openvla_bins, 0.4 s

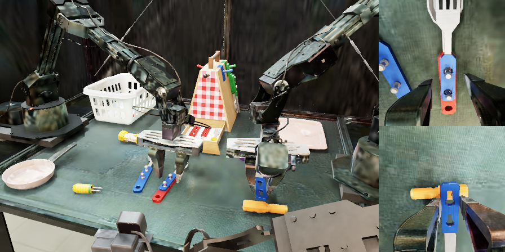R 144 123 630, -3 94 34, -99 -7 13, 22. L -49 117 750, 1 92 39, 94 12 -31, 37. Camera 432, 0 -92 -40

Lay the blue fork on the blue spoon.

128 128 128 128 128 128 0 128 127 128 128 128 128 153
